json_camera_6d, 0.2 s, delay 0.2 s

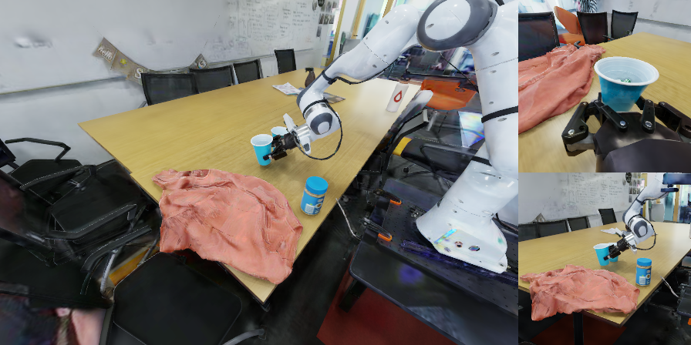R 19 -87 908, -90 38 23, -9 -65 76, 75. Camera 565, 4 -79 -61
{"arm": {"position": [0.019, -0.087, 0.908], "rotation": [-0.437, -0.659, -0.612, -0.087, -0.647, 0.758], "gripper": 0.075}}

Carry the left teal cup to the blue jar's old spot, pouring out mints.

{"arm": {"position": [0.104, -0.101, 0.892], "rotation": [-0.651, -0.489, -0.580, -0.195, -0.631, 0.751], "gripper": 0.035}}
